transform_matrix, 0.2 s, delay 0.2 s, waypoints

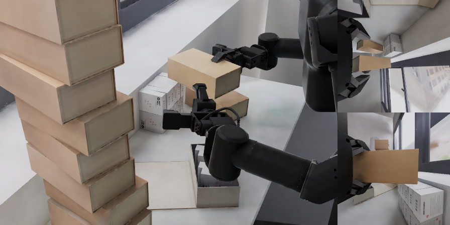R 302 -159 224, 60 80 -2, -1 -1 -100, 75. L 346 57 218, 36 -92 -19, -4 -21 98, 100. Camera 240 1196 850, 14 -85 -50, -99 -16 0
right matrix: 0.797 -0.012 0.603 0.302 -0.604 -0.012 0.797 -0.159 -0.002 -1.000 -0.016 0.224; gripper: 0.075
left matrix: 0.933 -0.042 0.358 0.346 0.341 -0.214 -0.915 0.057 0.115 0.976 -0.186 0.218; gripper: 0.100

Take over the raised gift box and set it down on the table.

right matrix: 0.886 0.004 0.464 0.328 -0.464 0.004 0.886 -0.068 0.001 -1.000 0.005 0.229; gripper: 0.034
left matrix: 0.938 -0.005 0.346 0.366 0.346 0.008 -0.938 0.048 0.002 1.000 0.009 0.230; gripper: 0.107
